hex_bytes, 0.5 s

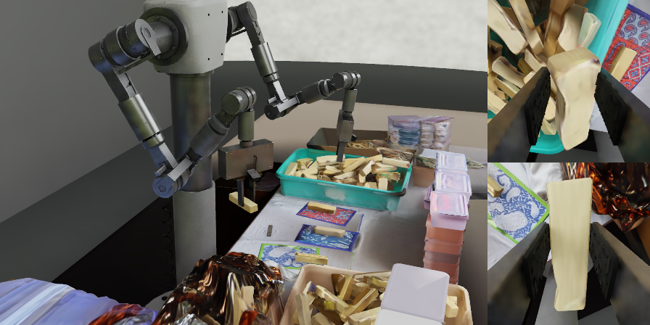R 8 662 1485, 1 100 0, -83 0 -55, 30. L 380 719 2033, -10 99 1, -9 0 -100, 34. Base. Camera 910, 0 34 94, 100 0 0

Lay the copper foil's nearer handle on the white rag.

800800800800800800FFF7CAFA1C81804854AC1FFF800800800
